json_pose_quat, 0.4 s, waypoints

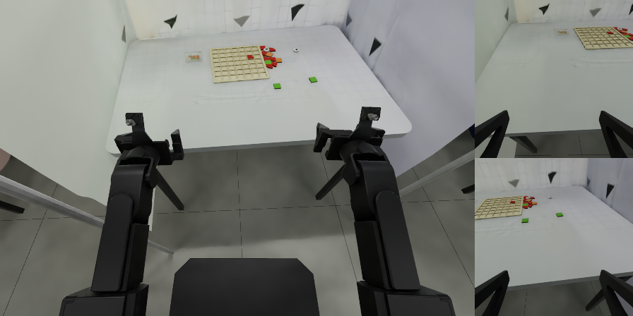R 556 -233 126, 94 -2 -33, -2 -100 -2, 99. L 549 233 109, 93 3 -38, 3 -100 1, 99. Base. Camera 220 24 555, 50 0 -87, 0 -100 0
{"right": {"position": [0.556, -0.233, 0.126], "rotation": [0.001, -0.815, 0.015, -0.579], "gripper": 0.099}, "left": {"position": [0.549, 0.233, 0.109], "rotation": [0.005, -0.829, -0.014, -0.559], "gripper": 0.099}, "base": [0.000, 0.000, 0.000]}

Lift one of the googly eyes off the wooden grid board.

{"base": [0.020, 0.000, 0.003]}
